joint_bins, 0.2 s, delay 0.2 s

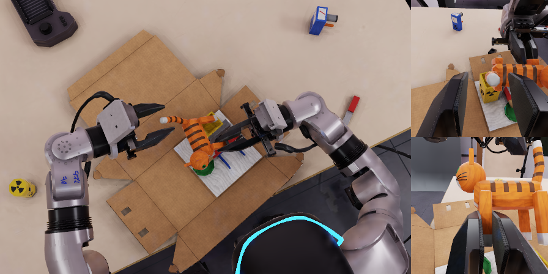R joints -30 -36 13 3 40 6 71, 258 -25 133, 0 100 1, 100 0 0, 11. L joints -73 56 -46 26 -56 10 -72, 329 53 185, 1 -95 -32, -100 -1 1, 38. Camera 123 67 918, 20 -9 -98, -41 -91 0

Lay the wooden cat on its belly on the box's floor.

128 128 128 128 128 128 128 0 128 128 128 129 128 127 127 0
